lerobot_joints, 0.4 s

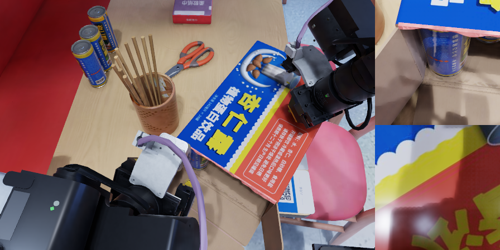R joints 30 77 61 -54 0 1, 255 -166 152, 30 17 -94, 48 -88 0, 0. L joints -93 70 49 -52 -44 -63, 104 69 163, 69 -25 -68, -38 -93 -4, 59. Camera -39 6 581, 50 8 -86, 8 -100 -5
{"right_j1.pos": 29.6, "right_j2.pos": 77.2, "right_j3.pos": 61.2, "right_j4.pos": -54.3, "right_j5.pos": 0.0, "right_j6.pos": 0.7, "right_grip.pos": 0, "left_j1.pos": -93.0, "left_j2.pos": 69.6, "left_j3.pos": 49.2, "left_j4.pos": -52.1, "left_j5.pos": -44.4, "left_j6.pos": -62.7, "left_grip.pos": 62}

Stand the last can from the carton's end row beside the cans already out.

{"right_j1.pos": 29.6, "right_j2.pos": 77.2, "right_j3.pos": 61.2, "right_j4.pos": -54.3, "right_j5.pos": 0.0, "right_j6.pos": 0.7, "right_grip.pos": 0, "left_j1.pos": -98.6, "left_j2.pos": 93.3, "left_j3.pos": 55.1, "left_j4.pos": -54.6, "left_j5.pos": -59.0, "left_j6.pos": -87.7, "left_grip.pos": 61}
